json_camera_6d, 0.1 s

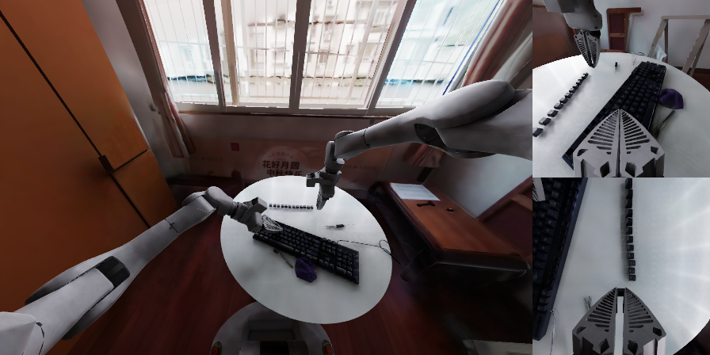R 278 154 791, 0 77 63, 14 -63 77, 14. L 59 239 685, 77 48 43, 9 58 -81, 0. Base. Camera 633, 0 -82 -57
{"right": {"position": [0.278, 0.154, 0.791], "rotation": [-0.990, -0.084, 0.109, 0.138, -0.628, 0.766], "gripper": 0.014}, "left": {"position": [0.059, 0.239, 0.685], "rotation": [0.632, -0.662, -0.402, 0.091, 0.579, -0.810], "gripper": 0.000}, "base": [0.000, 0.000, 0.000]}

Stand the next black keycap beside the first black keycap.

{"right": {"position": [0.283, 0.153, 0.818], "rotation": [-0.996, -0.053, 0.076, 0.092, -0.639, 0.763], "gripper": 0.000}, "left": {"position": [0.057, 0.243, 0.687], "rotation": [0.639, -0.663, -0.390, 0.096, 0.572, -0.815], "gripper": 0.000}, "base": [0.000, 0.000, 0.000]}
